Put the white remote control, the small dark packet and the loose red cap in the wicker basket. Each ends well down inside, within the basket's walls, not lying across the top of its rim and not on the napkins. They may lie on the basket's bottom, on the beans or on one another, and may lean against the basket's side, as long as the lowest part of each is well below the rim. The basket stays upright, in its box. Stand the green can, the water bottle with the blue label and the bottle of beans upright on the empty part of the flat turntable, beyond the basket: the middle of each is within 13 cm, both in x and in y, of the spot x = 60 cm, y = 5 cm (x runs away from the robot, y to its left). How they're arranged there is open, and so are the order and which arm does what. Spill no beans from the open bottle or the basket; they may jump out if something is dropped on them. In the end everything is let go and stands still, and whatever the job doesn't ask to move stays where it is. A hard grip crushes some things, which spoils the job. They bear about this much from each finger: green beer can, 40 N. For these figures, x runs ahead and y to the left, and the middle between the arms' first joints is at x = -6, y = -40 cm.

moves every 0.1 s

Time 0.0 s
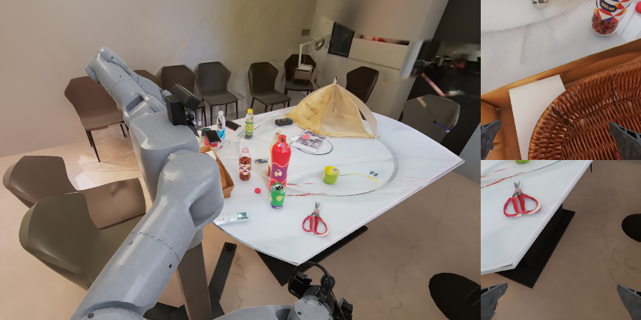C534 R557659332547560565580503440082e458588273 L442657522556583500501500400083e380552471

L513504495499502497500e498508503
L548511481498507489500e496528512
L588512464497513480500e499548522
L613502450496518476500e508556528
L608489449498519478500e517550527
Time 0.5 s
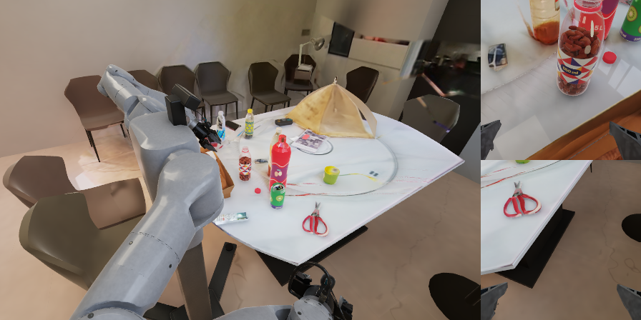C534 R557659332547560565580503440082e458588273 L472661510572568487484498401083e380568478

L575485462499514484500e516532519
L533491483500506493500e508513508
L507498497
hold
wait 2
L511508498e508506506
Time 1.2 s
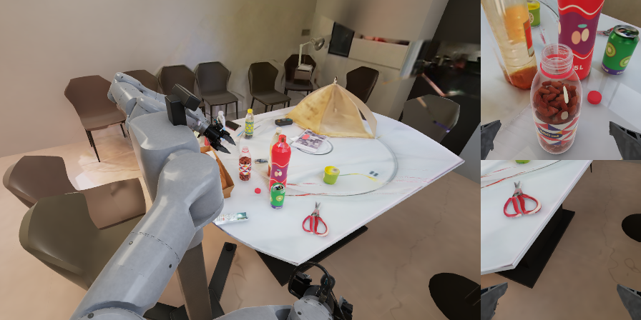C534 R557659332547560565580503440082e458588273 L491658500579558478473501404083e385577484

L537527493e526522518
L555542484500499500500e538539523
L546537480498499500500e531537515
L520518487e513520505
L503506497
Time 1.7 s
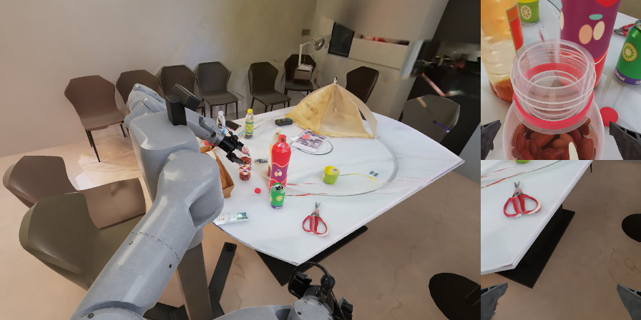C534 R557659332547560565580503440082e458588273 L509670495579557479474500403083e396588490

L499502501
L499501500
hold
L500501500500500500460
L500500500500500500460
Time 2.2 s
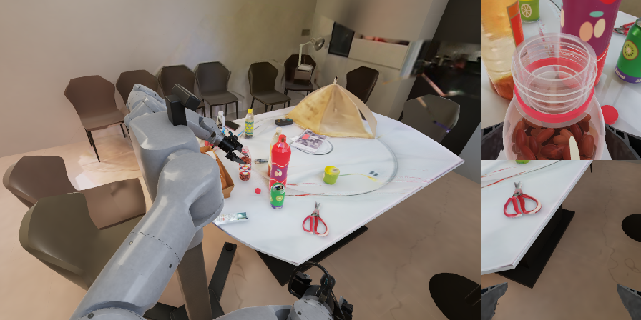C534 R557659332547560565580503440082e458588273 L508671495579558479474500403068e396589490

L500500500500499500460
L500500500500499500460
L500500500500500500460
L500500500500500500460
L500494500
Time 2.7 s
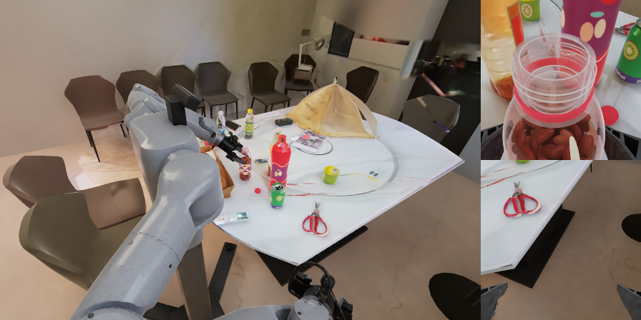C534 R557659332547560565580503440082e458588273 L508671495579558479475500403064e396588490

L500488500
L501483501
L503486502
L503492501
L503496500
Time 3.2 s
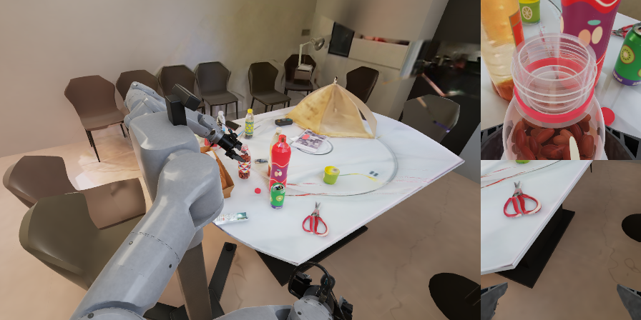C534 R557659332547560565580503440082e458588273 L508667495578558479475500403064e395586489

L503496500
L503496501
L503496501
L502497501
L501498500
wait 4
L503500505501499499490e501502501
L509500517502496499490e505505502
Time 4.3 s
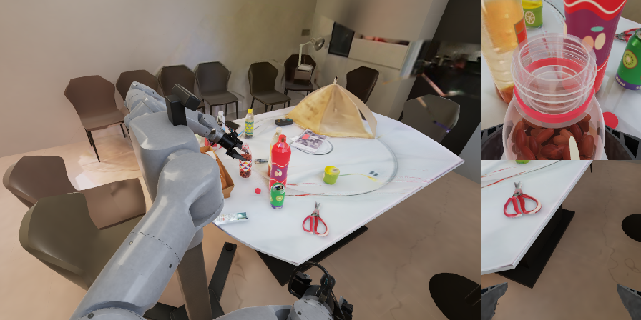C534 R557659332547560565580503440082e458588273 L509666497580557481476501403064e395587490

L516501534503492499490e510511503
L523499550504488498490e515516505
L528496563504484497490e520519506
L530494572504481497490e524521506
L530493578504478497490e529523505
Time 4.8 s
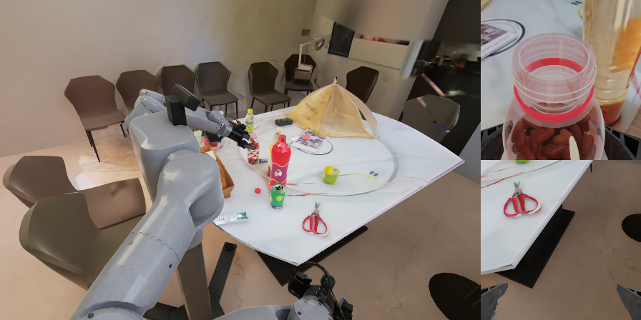C534 R557659332547560565580503440082e458588273 L520665523583555504499508400064e403594492

L528492580503477496490e533523504
L523492577501476496490e536522503
L517495573499475497490e538520501
L513497565498476498490e539517499
L508502555497478499490e539514498
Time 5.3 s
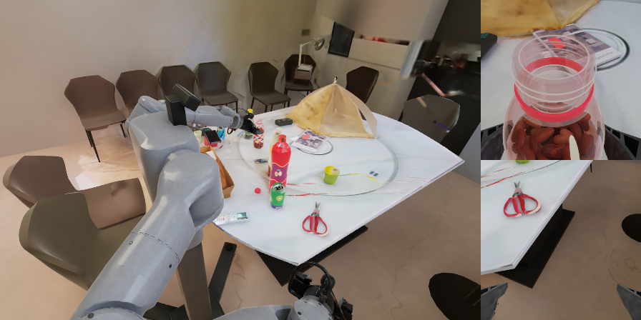C534 R557659332547560565580503440082e458588273 L530663563575551541543509410064e421605493

L504505545495479499490e538512496
L501510535494481500490e535509495
L500511525494484500490e531507495
L499511516495488501490e525505495
L499510509496491501490e519503496
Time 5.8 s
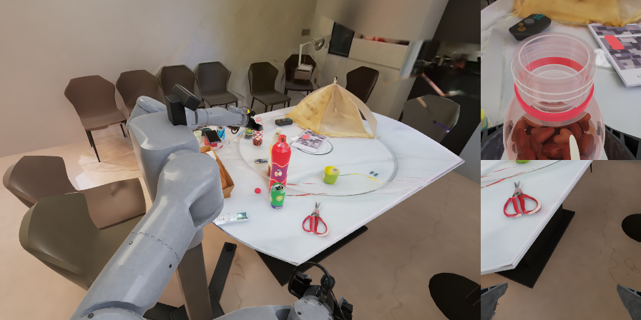C534 R557659332547560565580503440082e458588273 L529667580559556558569502428064e437609490

L500507504497495501490e512501497
L501503501e505500499
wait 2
L500502499
L500502499
L500503499
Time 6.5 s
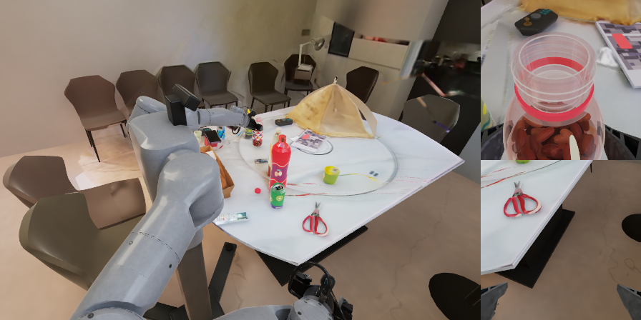C534 R557659332547560565580503440082e458588273 L529668581556558559573500431064e440609490

L500504499
L500504500
L500504500
L500503500
L500503500
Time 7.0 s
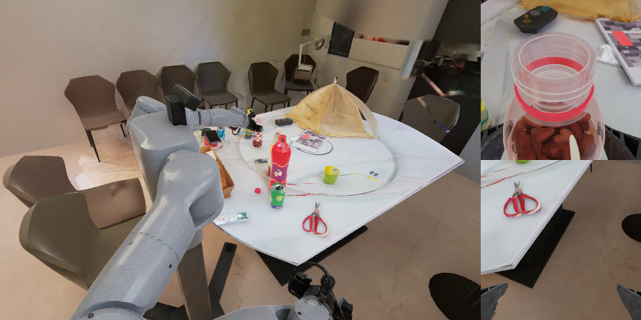C534 R557659332547560565580503440082e458588273 L530670581556558559573500431064e441610489

L500504500
L500504500
L500502500
hold
hold
hold
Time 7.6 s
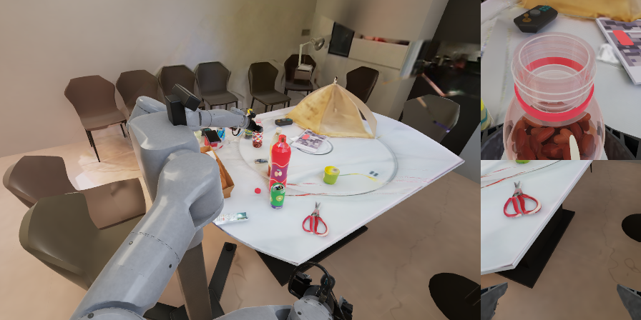C534 R557659332547560565580503440082e458588273 L530671581556558559573500431064e441610489

L499501500500500500519
L499501500500500500519
L496497496500500500515
L493494492
L490494491
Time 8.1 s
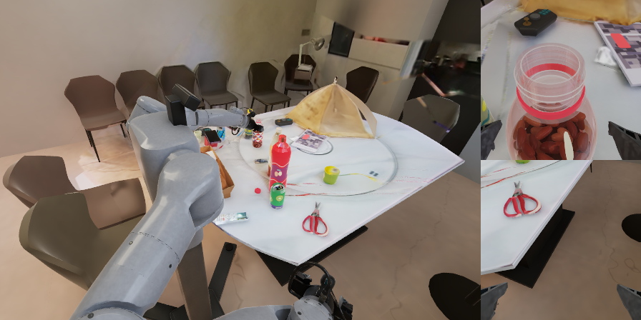C534 R557659332547560565580503440082e458588273 L529668579557557560573500431081e437610490

L490494491
L490494491
L490494491
L490494491
L490493491
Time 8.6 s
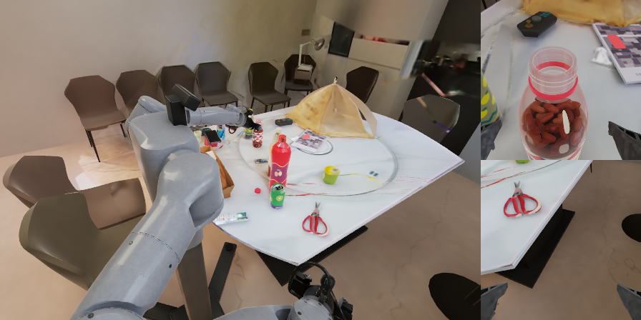C534 R557659332547560565580503440082e458588273 L525663575557557560572500431081e427609491

L491496493
L493498495
L496501497
L498501498
L498502499
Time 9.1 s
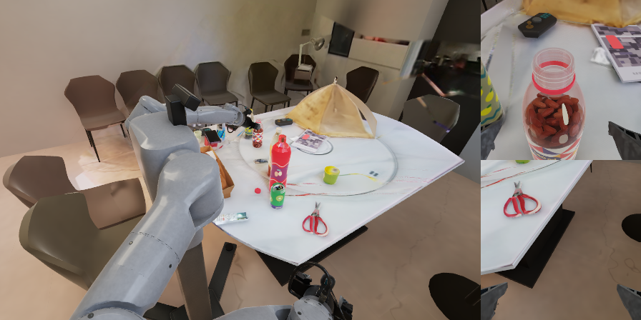C534 R557659332547560565580503440082e458588273 L523662574557557559572500431081e423608492

L498503499
L497503500
L498503500
L499501500
L499501500
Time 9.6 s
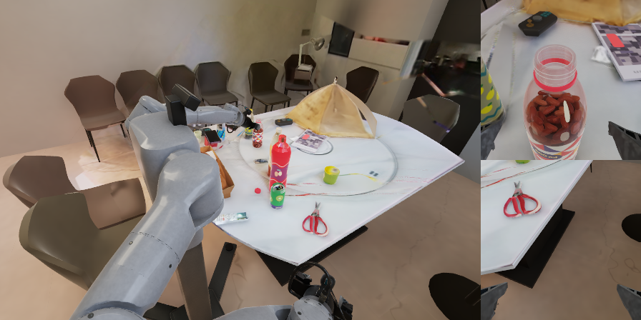C534 R557659332547560565580503440082e458588273 L523662574556558559572500431081e422607492

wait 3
L499502493501504501500e494499500
L497509475501513503500e481495500
L492520451500524505500e468490500
L481531430498532508500e460484499
L470536418495533511500e460480498
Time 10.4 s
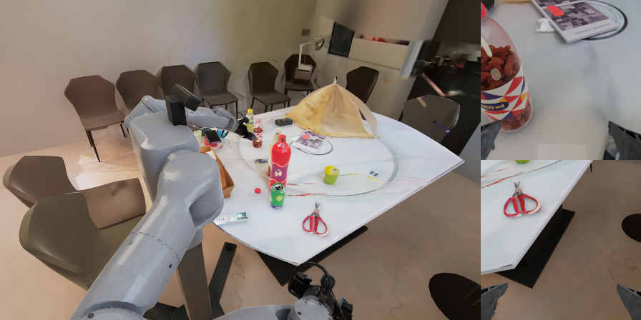C534 R557659332547560565580503440082e458588273 L518671550570563533541502409081e411603492

L465533422494528511500e467479497
L473522446495518507500e479485498
L486510477498508504500e491494499
L496503496
hold
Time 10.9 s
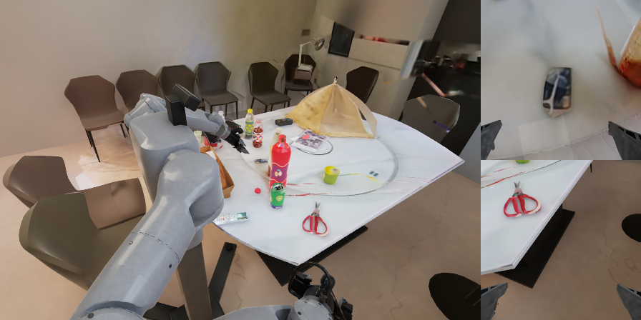C534 R557659332547560565580503440082e458588273 L510678532569571514520500402081e403598491

hold
hold
L503506501499499500500e504504501
L510522503497497501500e517513502
L521537503496496502500e533520503
L531542503497497504500e546522504
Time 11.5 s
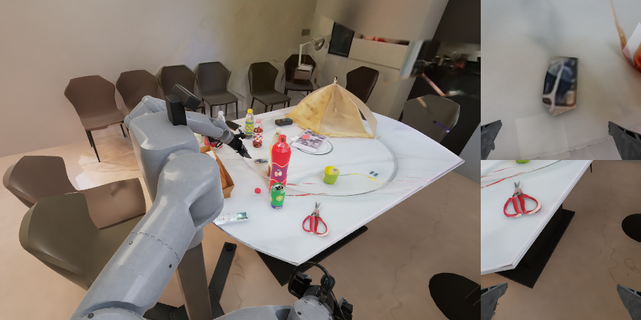C534 R557659332547560565580503440082e458588273 L514690533566574514524497403081e411603491

L537535504500499505500e553517503
L537521506502500504500e549509501
L527508506503500502500e534503500
L513500504e515500500
L504499502
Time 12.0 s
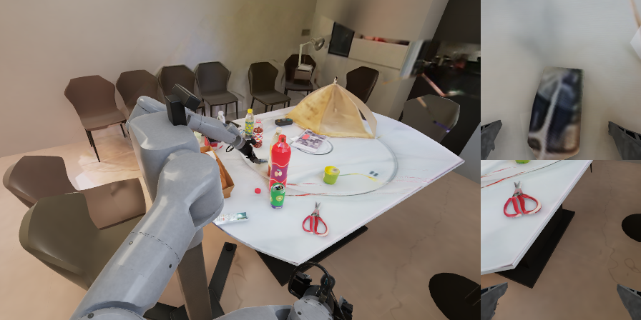C534 R557659332547560565580503440082e458588273 L526698535562577516525500403081e428607492

hold
L502499500
L502499500
L502499500
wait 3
L501502500500500500495
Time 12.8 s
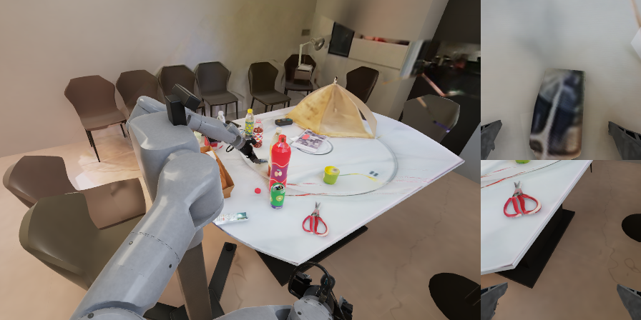C534 R557659332547560565580503440082e458588273 L526698536562576516525500403080e428607492

L502504500500500500495
L501503500500500500490
L500503500500500501490
L499503500500500501490
L499502499500501500490
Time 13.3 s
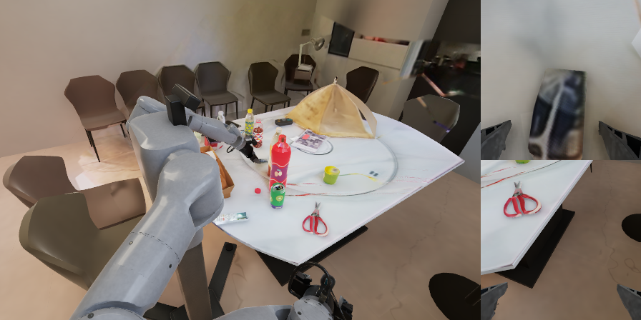C534 R557659332547560565580503440082e458588273 L527699536562577516525500403066e429608491

L499501500500501500490
L499501500500500501490
L499501500500500501490
L500501499500500500490
L500501499500500500490
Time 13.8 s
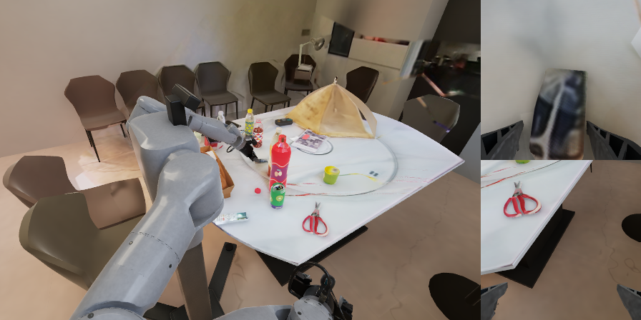C534 R557659332547560565580503440082e458588273 L527699536562577516525500403048e429608491

L500501499500500500490
L499501499500500500490
L499495500500500500490
L499489500500500500495
L500484502500500500495
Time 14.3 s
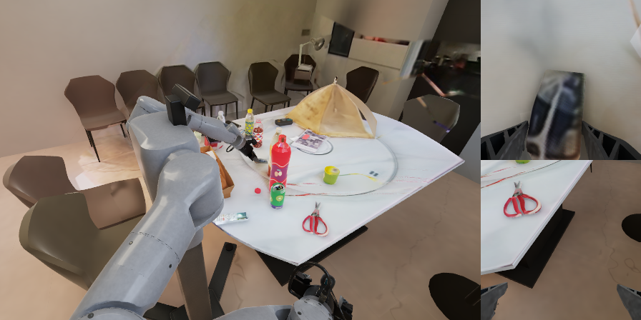C534 R557659332547560565580503440082e458588273 L526698535562577516524500403040e428607492

L501487503500499499495
L501493503500499499505
L500498502
hold
L500499502
L500498502
hold
L498498501e498498501
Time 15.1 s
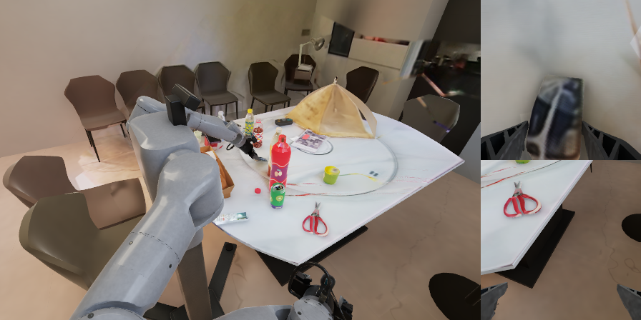C534 R557659332547560565580503440082e458588273 L526695536562577516525500403040e426606492

L490496502500500501500e491495502
L479494504501501501500e482491503
L468490506502502502500e473486503
L457489505502502503500e466482502
L449486502501502503500e460477500
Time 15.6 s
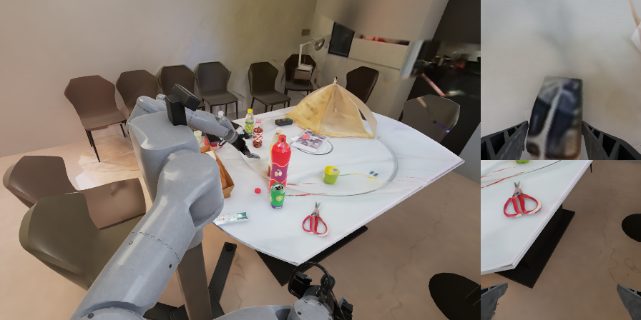C534 R557659332547560565580503440082e458588273 L513689537561578516522502403040e415599493

L442484498501502504500e455472497
L438481495501502504500e452468492
L436479488501502504500e451465487
L434477482500502505500e451462481
L436475475500502505500e453460475
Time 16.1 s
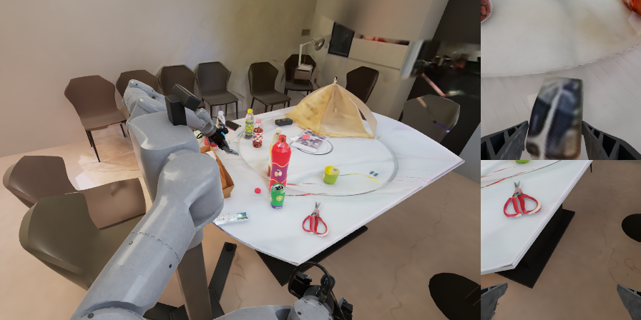C534 R557659332547560565580503440082e458588273 L481678532556582514518504402040e391582487

L439473471500501505500e456459470
L442474465499501505500e461459466
L448476462499501504500e466460462
L454478459499501504500e472463461
L462480458498500504500e478466461
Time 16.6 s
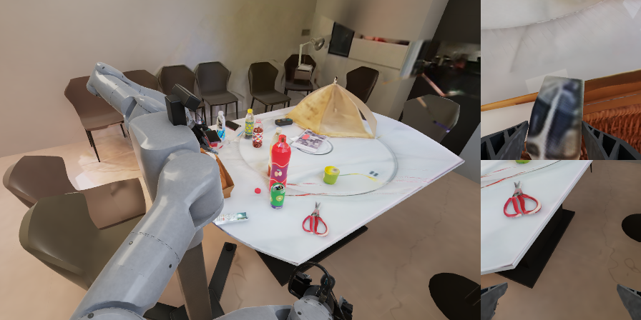C534 R557659332547560565580503440082e458588273 L458666515551585512516504401040e374564472

L469482461498500503500e483470463
L475485464498500503500e488475466
L481488470e492480471
L487492477e495486479
L492495486499500501500e498492487
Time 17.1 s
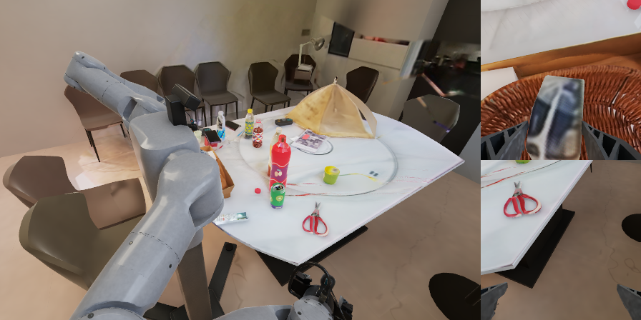C534 R557659332547560565580503440082e458588273 L446659499547587510516502401040e368553456

L496499494e499497496
L499500499
L499501499
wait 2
L498517492500501501500e503502508
L492550473499503503500e509509524
